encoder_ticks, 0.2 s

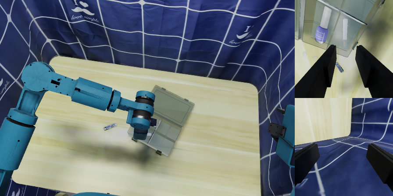R joints 79 108 64 116 -126 -38 35, 377 -395 362, 56 0 -83, 83 -1 56, 72. L joints -19 103 21 -86 -112 72 -5, 382 30 108, 0 7 -100, -100 -7 0, 28. Camera 70 -46 1138, 39 6 -92, 15 -99 0
2947,3272,2782,3371,616,1614,2452,72,1837,3225,2288,1072,774,2864,1988,28

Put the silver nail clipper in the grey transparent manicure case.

2947,3272,2782,3371,616,1614,2452,72,1834,3221,2295,1061,775,2852,1981,29
